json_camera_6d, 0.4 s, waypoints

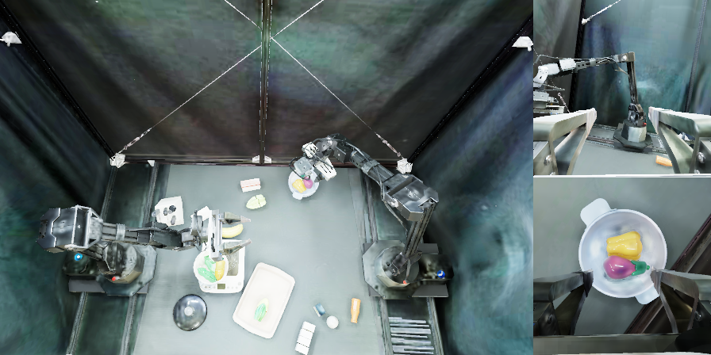R 165 -12 1247, -28 51 82, -55 -78 30, 59. L -57 155 963, 97 -18 -16, 6 83 -55, 60. Camera 1217, 3 -43 -90
{"right": {"position": [0.165, -0.012, 1.247], "rotation": [-0.789, 0.366, -0.494, -0.549, -0.781, 0.299], "gripper": 0.059}, "left": {"position": [-0.057, 0.155, 0.963], "rotation": [-0.235, -0.527, -0.817, 0.060, 0.831, -0.553], "gripper": 0.060}}

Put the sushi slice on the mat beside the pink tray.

{"right": {"position": [0.138, 0.031, 1.319], "rotation": [-0.792, 0.369, -0.487, -0.549, -0.779, 0.302], "gripper": 0.060}, "left": {"position": [-0.057, 0.155, 0.963], "rotation": [-0.235, -0.527, -0.817, 0.060, 0.831, -0.553], "gripper": 0.060}}
